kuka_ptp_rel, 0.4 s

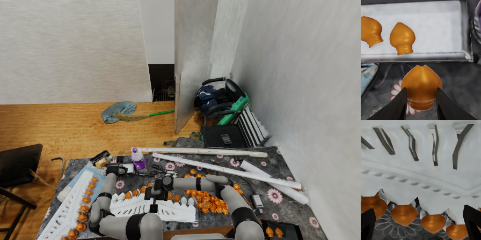R joints -53 -3 -81 -83 -37 -4 -79, 322 189 112, -1 -1 -100, 7 100 -1, 89. L joints -26 55 -22 -79 60 55 4, 498 445 93, 39 9 -92, 5 -100 -8, 29. Camera -60 74 1213, 69 -3 -73, -4 -100 1

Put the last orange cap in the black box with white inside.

R: PTP_REL {A1 -0.57, A2 -0.10, A3 -0.57, A4 0.32, A5 0.81, A6 0.13, A7 0.64}
R: GRIP(90.0)
L: PTP_REL {A1 -0.81, A2 -3.86, A3 0.97, A4 4.07, A5 -3.90, A6 -3.25, A7 -0.75}
L: GRIP(21.5)
